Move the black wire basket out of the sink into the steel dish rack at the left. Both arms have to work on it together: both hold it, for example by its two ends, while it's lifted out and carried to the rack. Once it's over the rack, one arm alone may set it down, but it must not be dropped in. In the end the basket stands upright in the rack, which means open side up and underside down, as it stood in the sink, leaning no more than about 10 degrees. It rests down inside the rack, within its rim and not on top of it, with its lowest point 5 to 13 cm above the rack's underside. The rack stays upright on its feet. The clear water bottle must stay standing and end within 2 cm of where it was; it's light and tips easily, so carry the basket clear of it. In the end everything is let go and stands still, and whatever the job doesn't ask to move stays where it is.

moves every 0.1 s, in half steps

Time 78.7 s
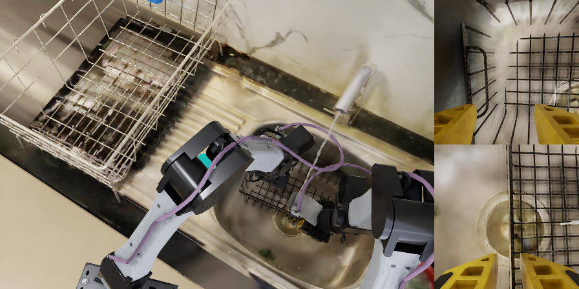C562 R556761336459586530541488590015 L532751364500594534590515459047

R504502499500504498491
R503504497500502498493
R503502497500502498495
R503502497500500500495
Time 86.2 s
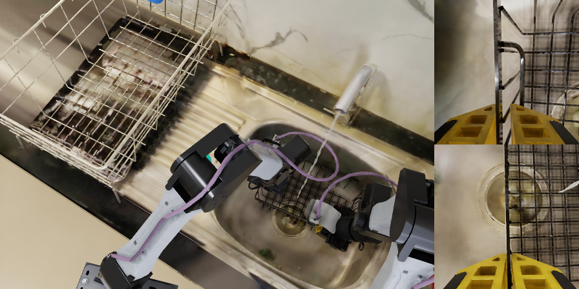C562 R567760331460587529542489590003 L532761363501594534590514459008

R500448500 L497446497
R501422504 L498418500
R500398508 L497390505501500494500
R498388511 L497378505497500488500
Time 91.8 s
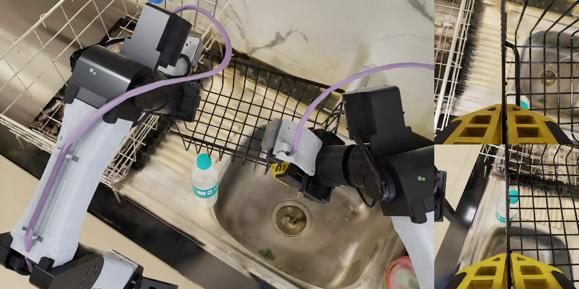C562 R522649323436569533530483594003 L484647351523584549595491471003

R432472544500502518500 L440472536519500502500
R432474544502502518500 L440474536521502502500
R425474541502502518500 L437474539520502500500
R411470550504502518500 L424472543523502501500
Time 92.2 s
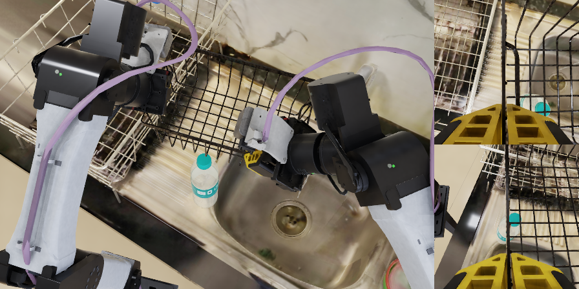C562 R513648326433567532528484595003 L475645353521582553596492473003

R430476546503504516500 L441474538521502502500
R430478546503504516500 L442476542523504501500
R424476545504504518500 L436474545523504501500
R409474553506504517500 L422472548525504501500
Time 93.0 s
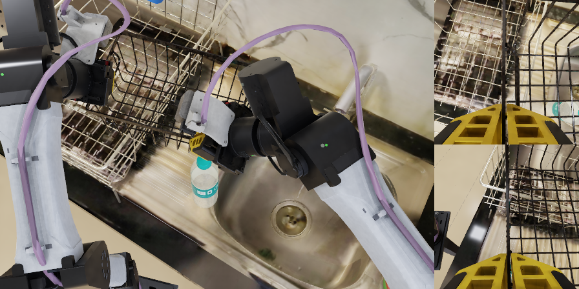C562 R489647333427562529525484596003 L450643358517578560597496477003

R424478554508508517500 L440474552525508501500
R424476554508508519500 L442472552525510501500
R419474549508508519500 L436472553527508500500
R403470554511506520500 L422466554529508500500
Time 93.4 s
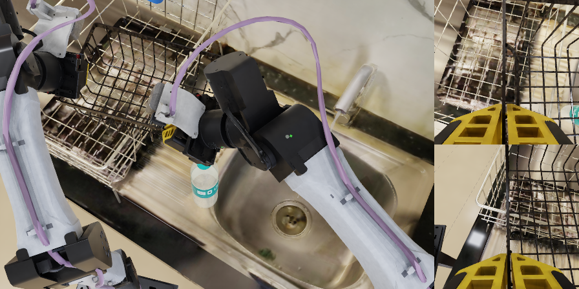C562 R478647337425559530524483596003 L439642362516575564597498478003

R423474550508508519500 L439472546525508501500
R423474550508508519500 L439474548525510501500
R418474547509508521500 L435474547524510499500
R403472550509506523500 L421470550526510498500
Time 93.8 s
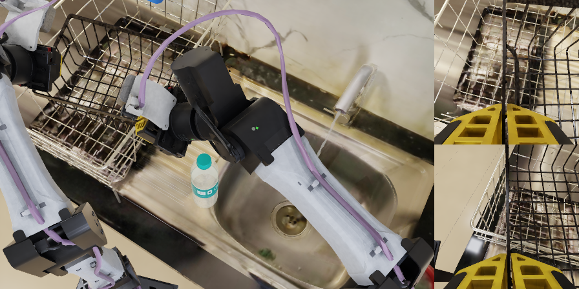C562 R468647340423556530525482595003 L430641365515573567597500478003

R422476546509506521500 L436476543524508499500
R422478544506506519500 L438482542522508497500
R419476540506506519500 L433480541524508497500
R425474539508506519500 L442476542524508497500
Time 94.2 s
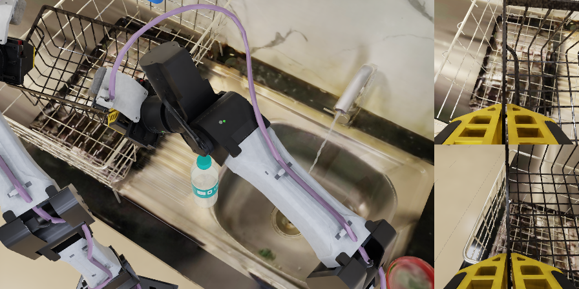C562 R455647345420552531525481595003 L416639369513569571598503478003

R434478537506506517500 L448484534520508498500
R446478532506506517500 L460486531518508496500
R461474527505506515529 L473484526517508494500
R472478523505506513529 L486488520515508495500
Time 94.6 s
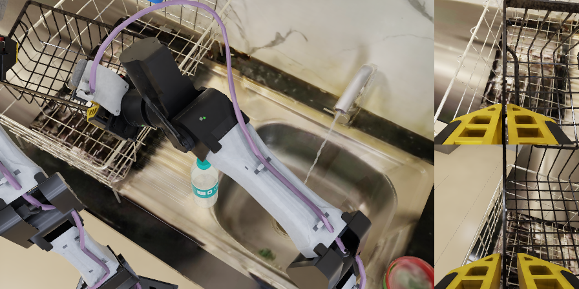C562 R448642348417544533526479594021 L410639372514568572597505477003

R485494518502506508518 L496488517513508493500
R492540512490504494500 L498478517515504493500
R496566509485504487500 L496478517516502490500
R497570507484504485500 L494476520516502490500
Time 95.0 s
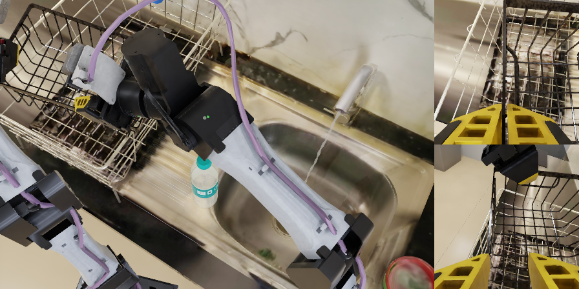C562 R447635349414536536529476593030 L410640371515568572597505475003

R518556500484504485500 L485474526514488491500
R539534491486502485500 L476472532512476491500
R564504482489502488500 L475472534509466494500
R583468469497502495500 L470472533507458496500
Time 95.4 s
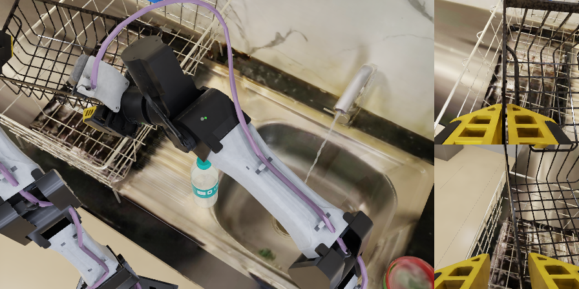C562 R450642348417545534528481594030 L408638375511565575599502484003

R585454469 L473476528504462499500
R589452466 L469474527506456501500
R587466467 L468474523506452501500
R576490475499496496500 L470476521507454503500
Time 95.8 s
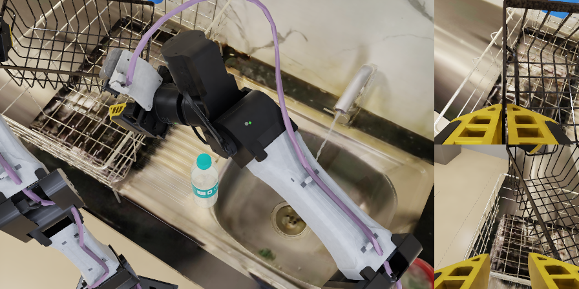C562 R463634344417542536531481593030 L406637378500566575600499500003

R579498476499496494500 L475480516509452502500
R582498474499494496500 L475480510509450504500
R576500471499494494500 L479474505511454506500
R577498471499494496500 L482470502516450507500
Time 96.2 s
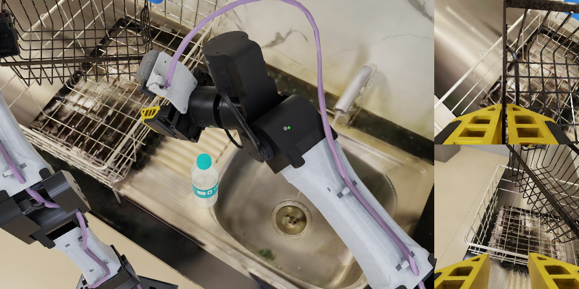C562 R475633342417543536531481593030 L405641380489569572598497518003

R573496470502494498500 L481474498518444506500
R565506471499494496500 L489490496519438504500
R556508475499494496500 L491496496522434505500
R533506481499494496500 L494508499524434505500
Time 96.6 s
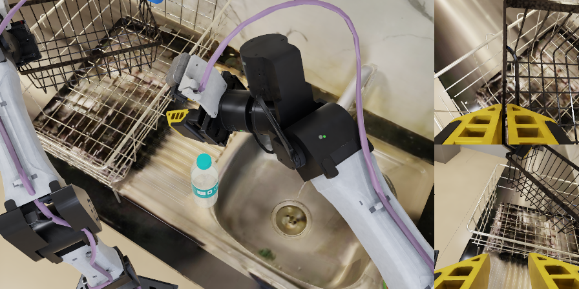C562 R484632340417542536531481593030 L409649379476572565592495540003

R519512484499494494500 L495514503528434504500
R510512488499494494500 L487494507530446508500
R510512488499496494500 L486494511532454507500
R508510490499496496500 L489496517533460509500
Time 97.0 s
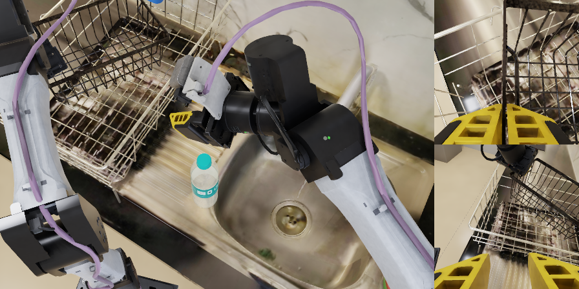C562 R485632339417542535530481593030 L413660378466574558582493557003

R508510490 L498508517534464507500
R508508492 L496490517531472510500
R507502494 L493492522533476509500
R505500497 L488494527533478511500
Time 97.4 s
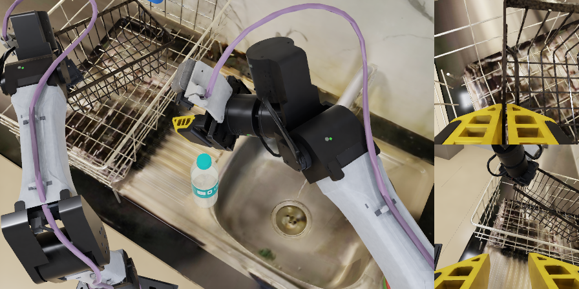C562 R486633338417544534528481594030 L417671378464574556577490563003

L492512528533480509500
L489496525531482510500
L487496525531484510500
L484498530533486511500
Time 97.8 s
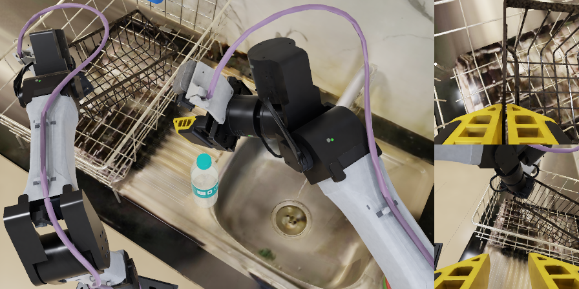C562 R486633338417544534528481594030 L419682379464575555575489565003

L486514530531486512500
L486500528529488512500
L486502528527488510500
L484506530527488510500
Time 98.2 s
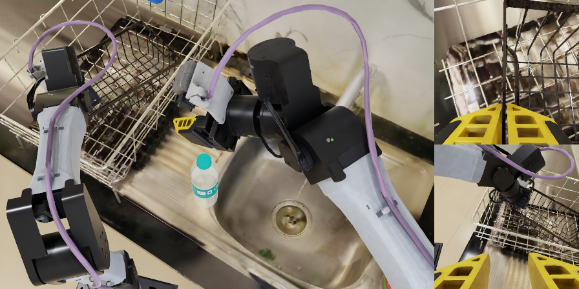C562 R486633338417544534528481594030 L420692379464575555574487566003

L484504528525488511500
L485512524521488510500
L483514524519488510500
L483510524519488510500
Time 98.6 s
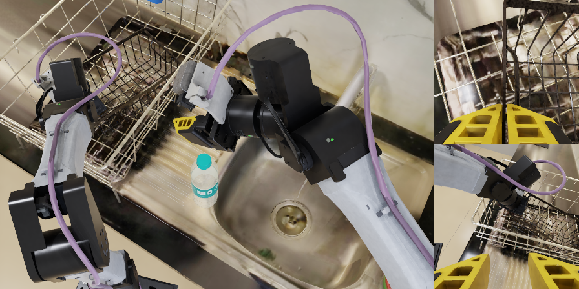C562 R486633338417544534528481594030 L421699379465576555574486566003

L482506522517488511500
L483496518515490511500
L484498512510490510500
L484498510508490510529
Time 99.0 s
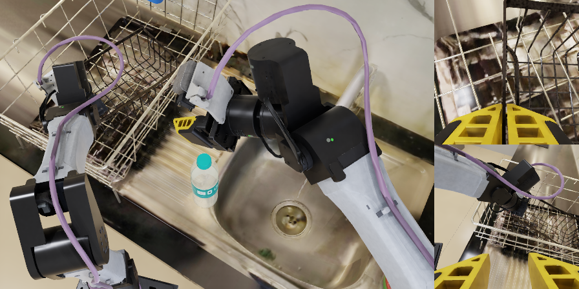C562 R486633338417544534528481594030 L420700381464574557573485566008

L483498508508490510529
L484500503506492511518
L485508497500492510500
L486512493496492511500
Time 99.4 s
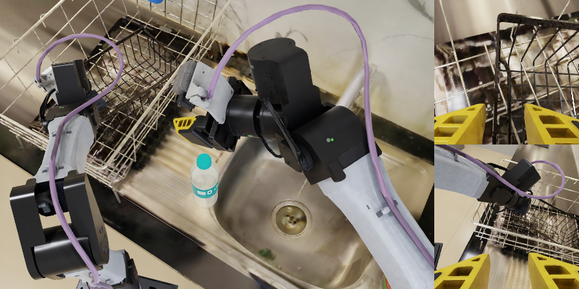C562 R486633338417544534528481594030 L420699383463571560573481566031

L486512491496492509500
L490490484496492509500
L495464477496494509500
L501432475497496507500
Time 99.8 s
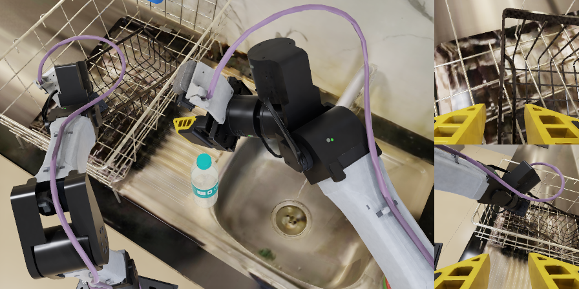C562 R486633338417544534528481594030 L420700382461571559572484567031

L505402476499496506500
L504380481503496505500
L502410481501496504500
L501424475497496503500
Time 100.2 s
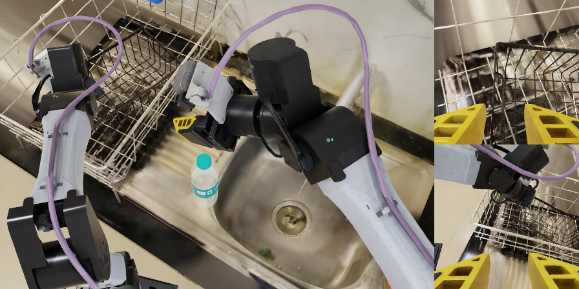C562 R486633338417543534528480594030 L421684381460569561572483567031

L500430471492496502500
L499418476492496502500
L500420480497496503500
L500434480495496503500
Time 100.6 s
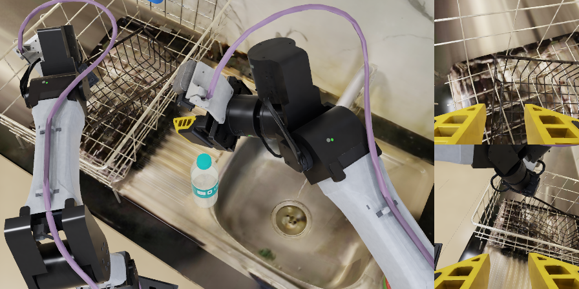C562 R486633338417543534528480594030 L422673380460569561572482567031

L499456478492498502500
L498460480492498502500
L495466485493498504500
L495472487493498504500
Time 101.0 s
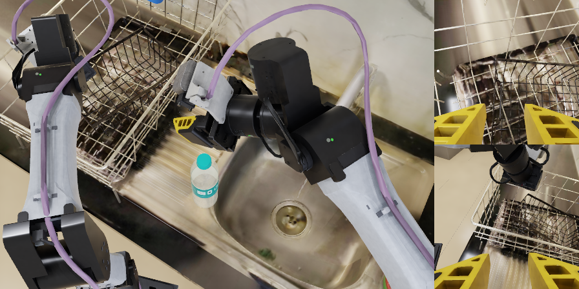C562 R486633338417543534528480594030 L422667379460569560572483567031

L495478487493498504500
L495478487495498503500
L494476489495498503500
L494474491
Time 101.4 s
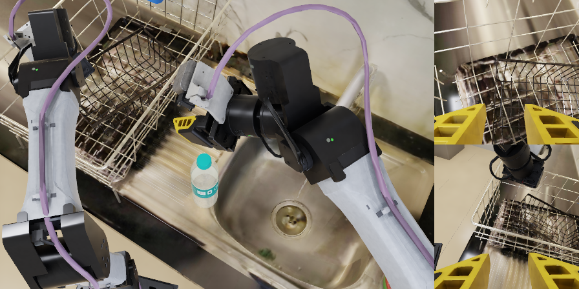C562 R486633338417543534528480594030 L422664379460570559572483568031

L494478491
L494486491
L494490489
L494490491
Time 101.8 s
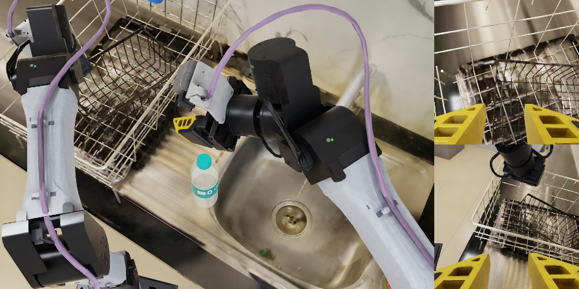C562 R486633338417543534528480594030 L422663379460570559572484568031

L494490491
L494488493
L494490493
L495494495
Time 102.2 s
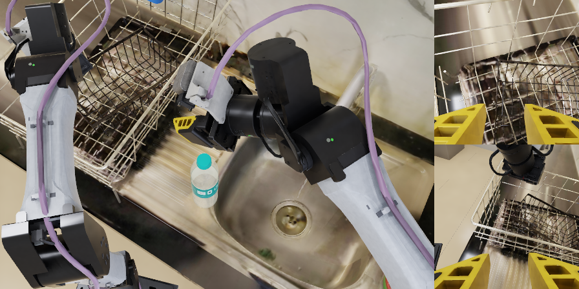C562 R486633338417543534528480594030 L422662378459570558571485568031

L497498497
hold
hold
hold
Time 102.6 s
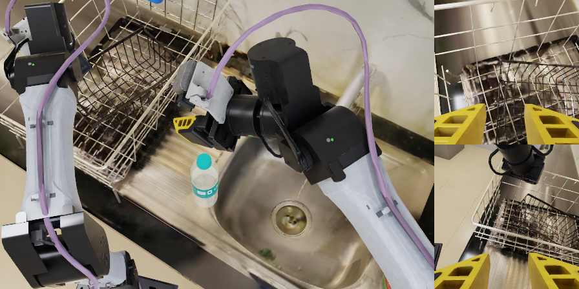C562 R486633338417543534528480594030 L421662378459570558571486569031

hold
hold
hold
hold
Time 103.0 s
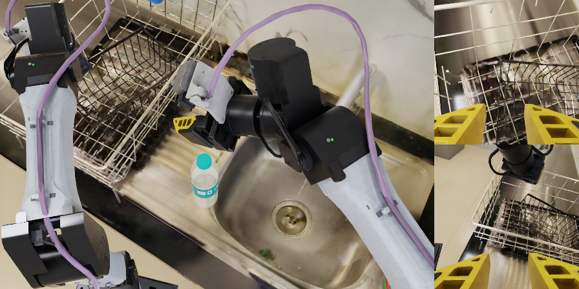C562 R486633338417543534528480594030 L421662378459570558571486569031

hold
hold
hold
hold
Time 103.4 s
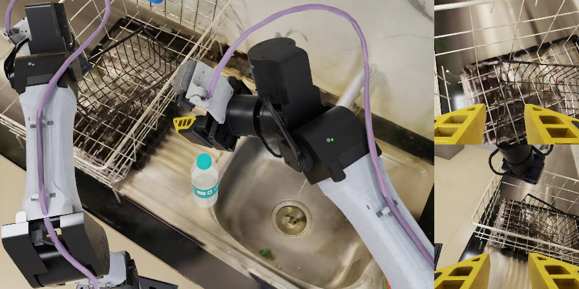C562 R486633338417543534528480594030 L421662378459570558571486569031

hold
hold
hold
hold
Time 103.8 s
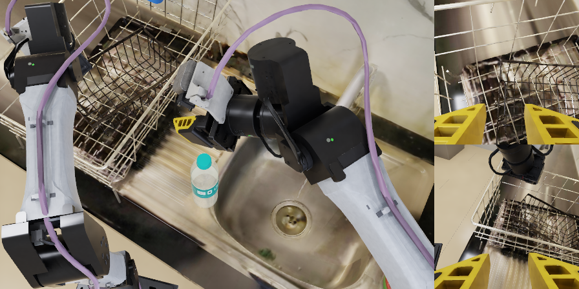C562 R486633338417543534528480594030 L421662378459570558571486569031

done
